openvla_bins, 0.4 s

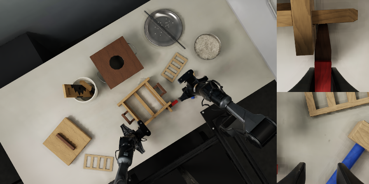R 236 -21 1261, -20 -7 98, 77 -63 11, 33. L -18 219 1282, 10 4 99, 62 78 -9, 16. Camera 1331, 0 -10 -100

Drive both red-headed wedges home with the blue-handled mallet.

138 117 131 126 125 183 86 128 128 128 128 128 128 0
